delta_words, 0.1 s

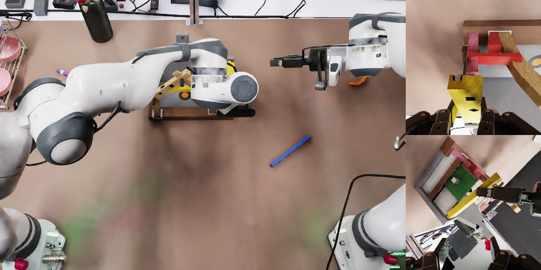R 254 897 732, -93 31 17, -34 -64 -68, 61. L 114 970 686, 0 80 60, -100 1 0, 33. Camera 1147, 1 89 45, 100 -1 0

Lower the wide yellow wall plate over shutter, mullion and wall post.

R right 0 tipaway 0 close 1 L down 1 away 3 tipaway 0 close 33
